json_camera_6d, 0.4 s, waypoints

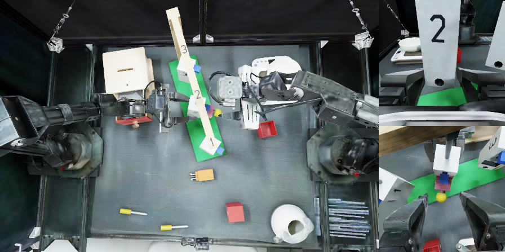R 90 -56 616, -59 10 80, 1 -99 13, 47. L 13 -52 724, 99 3 12, -1 99 -11, 43. Camera 851, -5 -11 -99
{"right": {"position": [0.090, -0.056, 0.616], "rotation": [-0.804, -0.090, -0.587, 0.012, -0.991, 0.135], "gripper": 0.047}, "left": {"position": [0.013, -0.052, 0.724], "rotation": [0.121, -0.110, -0.987, -0.012, 0.994, -0.113], "gripper": 0.043}}

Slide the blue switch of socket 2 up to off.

{"right": {"position": [0.088, -0.057, 0.621], "rotation": [-0.807, -0.095, -0.582, 0.019, -0.991, 0.135], "gripper": 0.046}, "left": {"position": [0.013, -0.052, 0.724], "rotation": [0.121, -0.113, -0.986, -0.012, 0.993, -0.116], "gripper": 0.032}}
